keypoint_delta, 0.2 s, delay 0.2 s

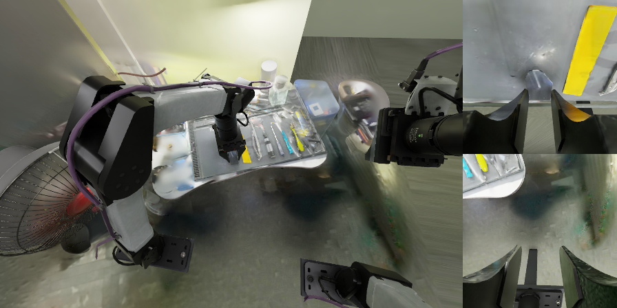R 297 381 171, 6 88 48, 99 -1 -12, 45. L -36 543 254, 1 100 -1, 98 0 20, 27. Camera 564, -7 90 44, 100 8 0

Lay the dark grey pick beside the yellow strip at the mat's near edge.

R500500500504500500495500501 L499507500471500492523499504
